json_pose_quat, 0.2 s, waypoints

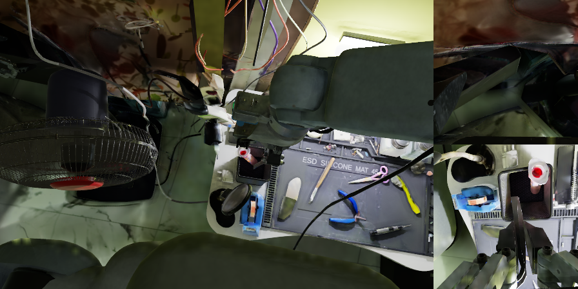R 290 -33 171, -13 2 -99, 99 2 -13, 10. L 424 564 161, 50 -30 -82, -51 -86 0, 101. Camera 107 36 974, 23 5 -97, 21 -98 0
{"right": {"position": [0.290, -0.033, 0.171], "rotation": [0.056, -0.701, -0.710, 0.040], "gripper": 0.010}, "left": {"position": [0.424, 0.564, 0.161], "rotation": [0.081, 0.920, -0.250, 0.292], "gripper": 0.101}}

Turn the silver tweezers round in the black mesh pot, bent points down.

{"right": {"position": [0.287, -0.035, 0.171], "rotation": [0.057, -0.701, -0.709, 0.041], "gripper": 0.000}}
